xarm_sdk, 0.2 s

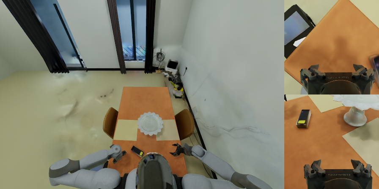R 320 -242 112, 32 55 -77, 87 -50 0, 84. L 237 273 76, 10 4 -99, 67 -74 4, 97. Camera -54 36 1300, 70 2 -72, 2 -100 -1
right.set_servo_cartesian([320.0, -241.9, 111.7, 179.8, -39.8, 60.4])
right.set_gripper_position(700)
left.set_servo_cartesian([236.9, 273.1, 75.6, 177.8, -5.7, 42.0])
left.set_gripper_position(811)

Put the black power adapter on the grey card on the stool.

right.set_servo_cartesian([319.9, -241.7, 111.6, 179.8, -39.8, 60.3])
left.set_servo_cartesian([254.3, 240.3, 77.6, 177.6, -4.7, 45.5])
left.set_gripper_position(822)
